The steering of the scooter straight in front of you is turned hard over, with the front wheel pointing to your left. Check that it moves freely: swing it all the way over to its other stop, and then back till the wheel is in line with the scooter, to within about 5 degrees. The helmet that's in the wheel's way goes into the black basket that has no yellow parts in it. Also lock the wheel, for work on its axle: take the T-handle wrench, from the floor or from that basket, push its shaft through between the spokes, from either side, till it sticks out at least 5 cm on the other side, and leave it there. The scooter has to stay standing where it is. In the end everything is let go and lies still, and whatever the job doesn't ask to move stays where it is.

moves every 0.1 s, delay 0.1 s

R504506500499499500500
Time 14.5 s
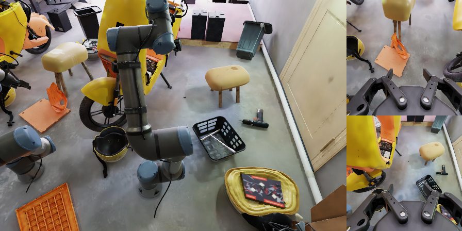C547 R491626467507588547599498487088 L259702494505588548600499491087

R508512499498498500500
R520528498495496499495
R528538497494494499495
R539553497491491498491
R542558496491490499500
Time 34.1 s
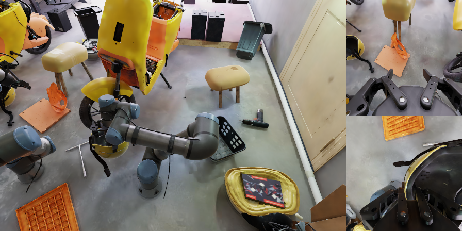C547 R418732398495595471454524586024 L259702494505588548600499491087

R559462517488498504490
R562465520489500503490
R565470523491503503490
R565473523492505502490
R566475524493506502490
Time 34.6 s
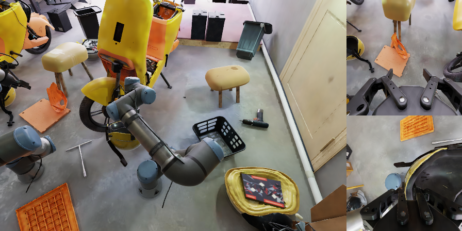C547 R446715406491588454451536579024 L259702494505588548600499491087

R567475525493506502490
R567475525493506502490
R567475525492507502490
R567477524493507501490
R568478524494507501490
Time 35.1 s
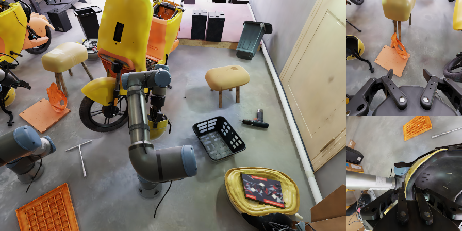C547 R479703418483582445458545579024 L259702494505588548600499491087

R569481523495508501490
R570483522496509501490
R572490521498511500490
R573496519500512499490
R573507513502513499490
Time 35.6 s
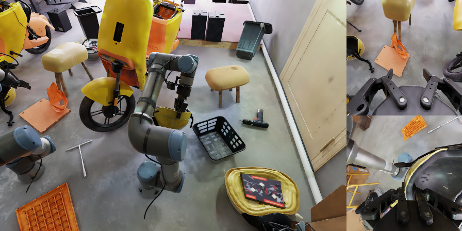C547 R508697427475579444469549582024 L259702494505588548600499491087

R573514508503512499490
R572521500502510499490
R572523497501507500490
R571525492499504501490
R570526490498503502490
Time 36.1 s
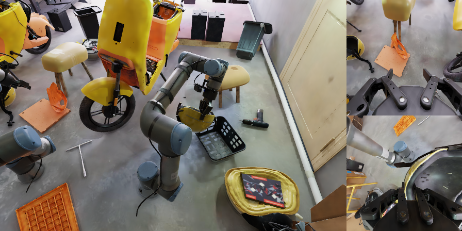C547 R544706429467580450483547587024 L259702494505588548600499491087

R569528487497502502490
R569529486497501502490
R562526487497500502490
R556523488497500502490
R538516492
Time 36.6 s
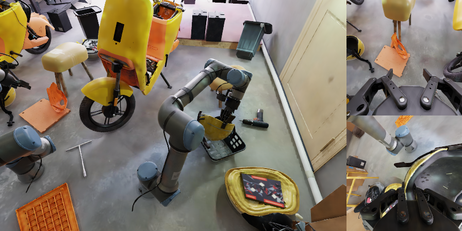C547 R570717424464577447483550585024 L259702494505588548600499491087

R526511494
R510504498
R505502499
hold
hold
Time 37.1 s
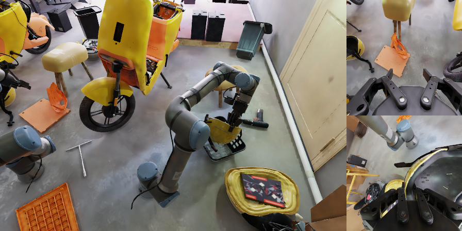C547 R579721422464576446482551584024 L259702494505588548600499491087

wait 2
R500507500
R500514500
R500534501
R499548502
R499556502
R499554501
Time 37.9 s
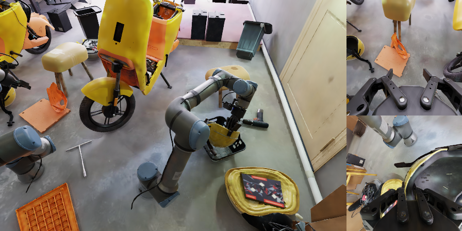C547 R579734422463576446482551584024 L259702494505588548600499491087

R499544501
R499537500
R499525501
R500521500
R500511500499500500531
